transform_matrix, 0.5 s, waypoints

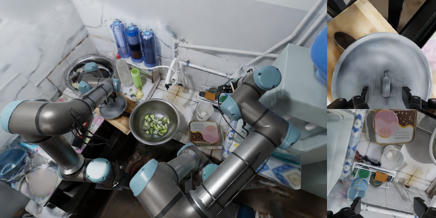R 370 -350 426, 47 -1 -88, 1 100 0, 88. L 487 381 86, -16 -11 -98, -33 94 -6, 60. Camera -114 -50 1077, 49 3 -87, 6 -100 -1
right matrix: -0.884 0.014 0.468 0.370 0.012 1.000 -0.006 -0.350 -0.468 0.000 -0.884 0.426; gripper: 0.088
left matrix: -0.930 -0.331 -0.159 0.487 -0.316 0.942 -0.114 0.381 0.188 -0.056 -0.981 0.086; gripper: 0.060

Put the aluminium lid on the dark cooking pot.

left matrix: -0.927 -0.339 -0.158 0.486 -0.324 0.939 -0.115 0.381 0.188 -0.056 -0.981 0.081; gripper: 0.000
